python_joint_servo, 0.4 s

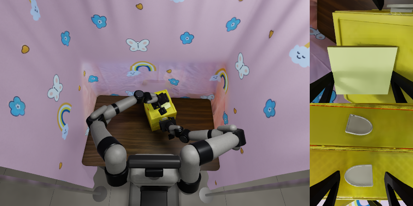R joints -61 55 -105 -117 -110 14 -39, 384 -73 191, 75 28 -59, -35 93 0, 62. L joints -58 29 -65 -91 -31 -18 -48, 480 -67 252, 18 -47 -86, -29 81 -50, 76. Camera -118 -2 1292, 50 0 -86, 0 -100 0
right.servo_j([-1.063, 0.956, -1.835, -2.036, -1.926, 0.253, -0.680])
right.gripper.move(0.062)
left.servo_j([-1.004, 0.509, -1.131, -1.585, -0.543, -0.316, -0.837])
left.gripper.move(0.076)

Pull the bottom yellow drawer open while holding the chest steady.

right.servo_j([-0.992, 0.953, -1.884, -1.990, -1.970, 0.284, -0.678])
right.gripper.move(0.063)
left.servo_j([-1.000, 0.506, -1.131, -1.578, -0.543, -0.326, -0.839])
left.gripper.move(0.071)
